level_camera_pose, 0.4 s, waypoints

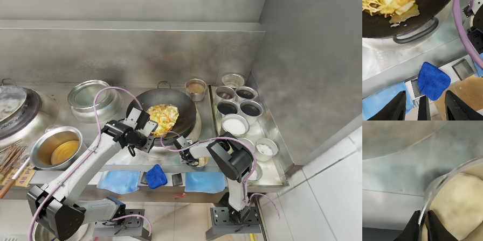R 49 868 438, 3 92 39, 99 -8 12, 6. L -146 626 384, 17 91 38, 91 0 -42, 37. Camera 917, 0 77 64, 100 -1 0
R512717360503592539599492512006 L463656346517591538591500458037

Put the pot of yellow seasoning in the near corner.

R511711363502590544599492511000 L463656346517591538591500458038
